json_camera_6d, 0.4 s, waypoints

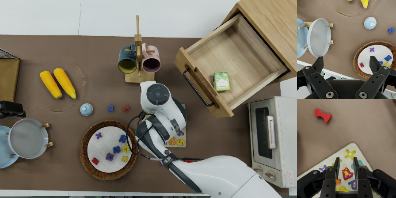R -8 48 807, -11 19 98, 57 -80 22, 30. L -432 64 500, -1 24 97, 94 -33 9, 87. Camera 859, 0 -15 -99
{"right": {"position": [-0.008, 0.048, 0.807], "rotation": [-0.817, -0.576, 0.018, 0.565, -0.796, 0.216], "gripper": 0.030}, "left": {"position": [-0.432, 0.064, 0.500], "rotation": [-0.346, -0.910, 0.227, 0.938, -0.334, 0.089], "gripper": 0.087}}

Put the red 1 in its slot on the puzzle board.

{"right": {"position": [-0.056, 0.044, 0.795], "rotation": [-0.098, -0.974, 0.206, 0.980, -0.059, 0.188], "gripper": 0.030}, "left": {"position": [-0.432, 0.064, 0.500], "rotation": [-0.346, -0.910, 0.227, 0.938, -0.334, 0.089], "gripper": 0.088}}
